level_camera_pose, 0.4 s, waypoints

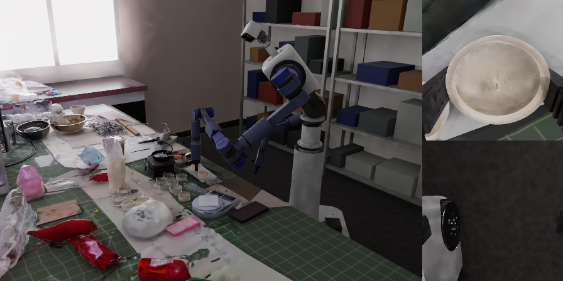R 316 1107 2440, -23 97 6, 18 -2 98, 82. L -76 805 1814, 1 100 -1, -1 1 100, 56. Base. Head 26 61. Camera 839, 0 34 94, 100 0 0
R579777860477597506518498598082 L481701703501600499499501600056 B500500500 E500500

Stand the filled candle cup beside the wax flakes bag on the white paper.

R579777860477597506518498598081 L480702704500600499498501600048 E500499
